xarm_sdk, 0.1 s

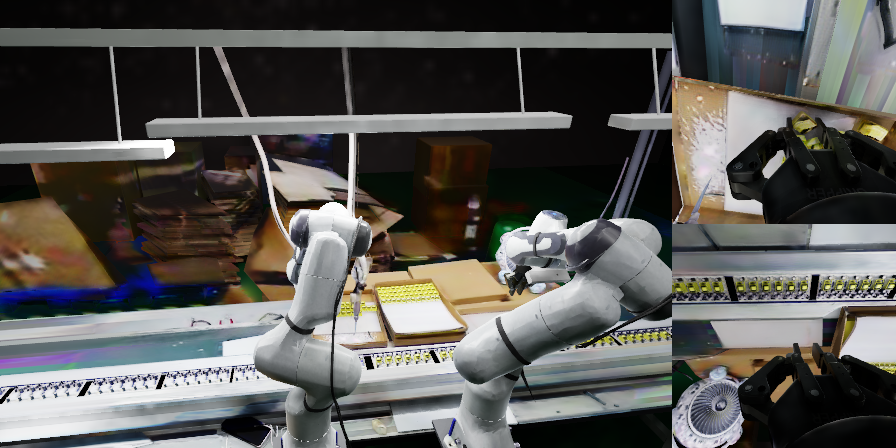R 380 -529 363, 25 0 -97, -1 100 0, 24. L 605 157 162, 0 0 -100, 99 15 0, 37. Camera -672 244 1124, 91 -11 -40, -12 -99 0
right.set_servo_cartesian([379.9, -528.7, 363.4, 179.8, 14.8, -179.7])
right.set_gripper_position(234)
left.set_servo_cartesian([605.4, 156.8, 162.1, -179.9, 0.2, 98.3])
left.set_gripper_position(356)

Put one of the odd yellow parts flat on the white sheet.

right.set_servo_cartesian([379.9, -528.6, 363.4, 179.8, 14.8, -179.8])
right.set_gripper_position(233)
left.set_servo_cartesian([605.1, 156.8, 175.3, -180.0, 0.2, 98.3])
left.set_gripper_position(0)
